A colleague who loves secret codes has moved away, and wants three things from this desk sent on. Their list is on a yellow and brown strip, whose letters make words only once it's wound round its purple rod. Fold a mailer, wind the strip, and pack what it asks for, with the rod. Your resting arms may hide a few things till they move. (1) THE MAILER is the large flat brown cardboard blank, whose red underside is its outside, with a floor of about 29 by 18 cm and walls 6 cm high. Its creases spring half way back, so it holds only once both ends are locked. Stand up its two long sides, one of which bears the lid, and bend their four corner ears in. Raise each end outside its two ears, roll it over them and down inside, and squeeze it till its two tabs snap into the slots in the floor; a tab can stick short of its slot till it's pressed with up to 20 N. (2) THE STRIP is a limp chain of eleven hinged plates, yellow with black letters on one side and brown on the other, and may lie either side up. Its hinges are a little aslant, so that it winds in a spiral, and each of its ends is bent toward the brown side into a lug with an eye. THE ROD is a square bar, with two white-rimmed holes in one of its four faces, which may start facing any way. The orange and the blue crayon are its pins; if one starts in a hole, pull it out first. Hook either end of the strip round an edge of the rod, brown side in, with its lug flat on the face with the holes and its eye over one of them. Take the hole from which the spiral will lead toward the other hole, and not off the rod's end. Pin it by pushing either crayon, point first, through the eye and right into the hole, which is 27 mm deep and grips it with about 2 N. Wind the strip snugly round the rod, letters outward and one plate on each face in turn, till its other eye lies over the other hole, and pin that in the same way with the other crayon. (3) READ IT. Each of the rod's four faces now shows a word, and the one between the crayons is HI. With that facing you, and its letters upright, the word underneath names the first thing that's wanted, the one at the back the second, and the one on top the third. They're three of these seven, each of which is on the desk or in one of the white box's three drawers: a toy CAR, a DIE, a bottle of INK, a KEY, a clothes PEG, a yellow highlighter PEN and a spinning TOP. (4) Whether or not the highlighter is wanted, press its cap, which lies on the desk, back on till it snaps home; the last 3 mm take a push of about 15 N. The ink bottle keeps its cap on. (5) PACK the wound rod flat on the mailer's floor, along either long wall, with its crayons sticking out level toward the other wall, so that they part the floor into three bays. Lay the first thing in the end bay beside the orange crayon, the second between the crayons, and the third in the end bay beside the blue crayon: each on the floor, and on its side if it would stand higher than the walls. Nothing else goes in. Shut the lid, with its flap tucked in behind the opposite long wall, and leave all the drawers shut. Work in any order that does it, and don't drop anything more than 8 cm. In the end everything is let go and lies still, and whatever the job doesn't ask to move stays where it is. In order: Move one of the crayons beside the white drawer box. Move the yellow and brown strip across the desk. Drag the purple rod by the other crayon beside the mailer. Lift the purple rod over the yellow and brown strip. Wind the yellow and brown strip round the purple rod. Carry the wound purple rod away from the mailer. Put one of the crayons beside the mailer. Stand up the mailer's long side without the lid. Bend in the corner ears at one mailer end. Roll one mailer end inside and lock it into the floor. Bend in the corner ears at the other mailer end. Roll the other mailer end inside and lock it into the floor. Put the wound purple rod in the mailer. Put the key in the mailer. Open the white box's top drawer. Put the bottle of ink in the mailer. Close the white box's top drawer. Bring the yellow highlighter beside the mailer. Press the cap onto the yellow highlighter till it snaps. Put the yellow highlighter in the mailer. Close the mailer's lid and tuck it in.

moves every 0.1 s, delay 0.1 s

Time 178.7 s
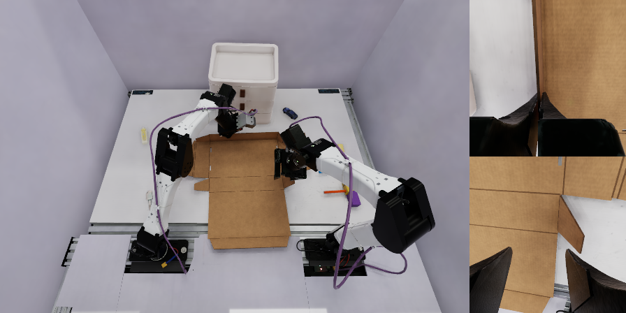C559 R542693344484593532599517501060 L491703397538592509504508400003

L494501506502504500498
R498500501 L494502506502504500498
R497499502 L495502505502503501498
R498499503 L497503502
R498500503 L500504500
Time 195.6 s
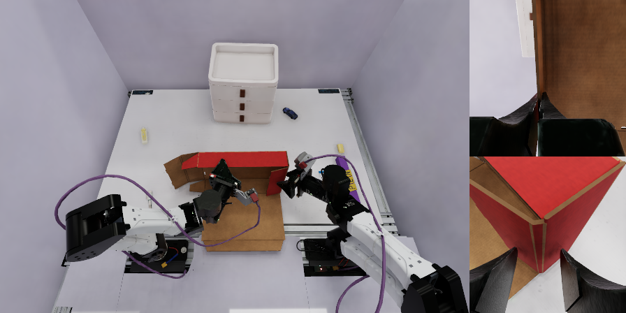C559 R538685340429532562567505574046 L488666347536505593501600495003

R496501503497515501492 L505513498496503503498
R496501503496517501495 L506513498496504503498
R497501503496519501495 L507513498496504503498
R498501504496520502500 L507513498496504503498
R499501504496521502495 L508513498496505503498
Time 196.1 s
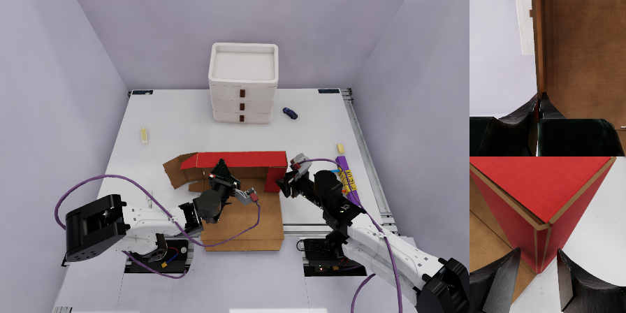C559 R538685340440533573578502563041 L487666347535505594501600495003

R500500506497522502506 L509513497496505503498
R500498507497523502500 L509513497496506503498
R501498509497524502500 L509513497496506503498
R502498510498525502505 L510513497496506503498
R503497511499526502500 L511513497496507503498
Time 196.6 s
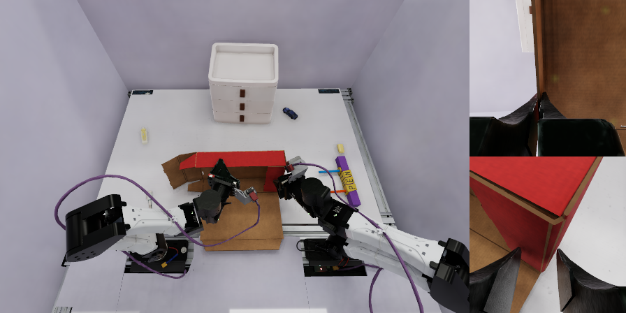C559 R536686340458535584589499545040 L486666347533505594500600495003

R505497511500527502500 L512513496496507503498
R506497512500528502500 L513513496496508503498
R508496513501530502490 L514513495496509503498
R509496513501532502490 L515513495496509503498
R511495514502534501490 L516513495496510503498
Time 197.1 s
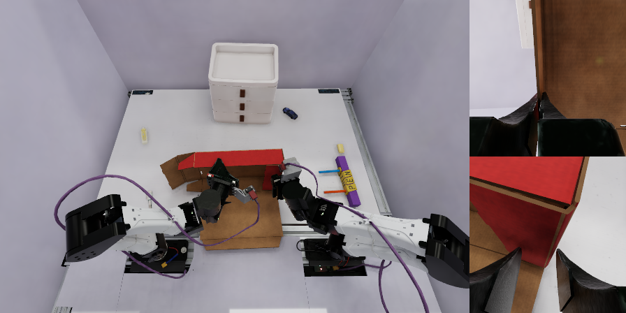C559 R535686341479536591597496524036 L485666348530505595501600495003

R511494513503535502494 L518513494496510503498
R512493513505530502494 L518513494496511503498
R513493511506525503495 L518513494496511503498
R515493511507517504500 L518513494496511503498
R515493512508511503500 L518513494496511503498
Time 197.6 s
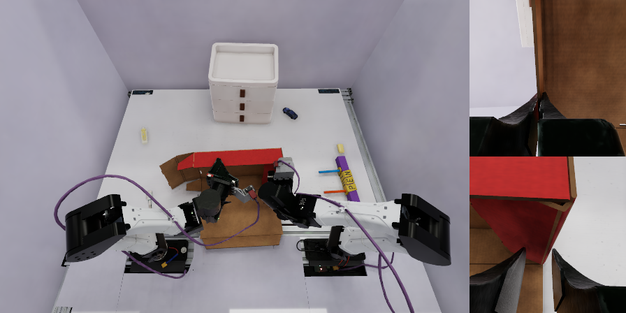C559 R536688342501537593600494501028 L485666348530504595501600495003

R514493511508508502500 L518513494496511503498
R514493511507508501500 L518513494496511503498
R513493510506508500500 L518513494496511503498
R513493510505508499500 L518513494496511503498
R513493510505508500500 L518513494496511503498
